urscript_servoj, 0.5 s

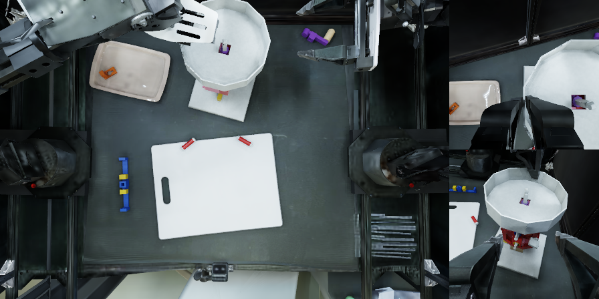R joints -66 -17 33 77 61 -105, 231 -151 300, 0 94 -34, 99 4 12, 61. L joints 25 12 -19 18 80 -52, 257 67 256, 37 -11 -92, -26 -97 1, 2. Camera 15 -8 701, 3 -1 -100, 0 -100 1
servoj([-1.1492, -0.2991, 0.5693, 1.3455, 1.0728, -1.8375]) # right
rq_move(2) # right
servoj([0.4419, 0.2158, -0.3264, 0.3153, 1.3926, -0.9027]) # left
rq_move(245) # left

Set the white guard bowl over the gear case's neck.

servoj([-1.1518, -0.2922, 0.5698, 1.3499, 1.0709, -1.8341]) # right
rq_move(0) # right
servoj([0.4406, 0.2066, -0.2861, 0.3227, 1.3582, -0.9252]) # left
rq_move(255) # left
